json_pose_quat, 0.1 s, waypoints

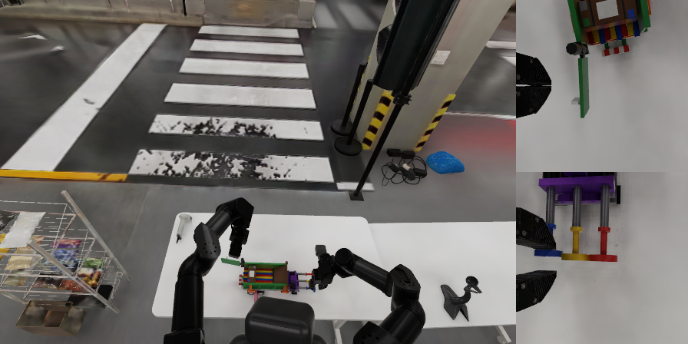R 388 -267 69, 0 1 -100, -2 -100 -1, 25. L 534 137 191, 3 17 -98, 21 96 18, 0. Camera -95 78 1398, 69 -4 -72, -2 -100 3
{"right": {"position": [0.388, -0.267, 0.069], "rotation": [0.003, -1.000, 0.010, 0.001], "gripper": 0.025}, "left": {"position": [0.534, 0.137, 0.191], "rotation": [0.008, 0.105, 0.990, 0.088], "gripper": 0.000}}

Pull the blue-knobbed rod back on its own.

{"right": {"position": [0.388, -0.274, 0.069], "rotation": [0.002, -1.000, 0.009, -0.001], "gripper": 0.024}, "left": {"rotation": [0.010, 0.107, 0.991, 0.086]}}
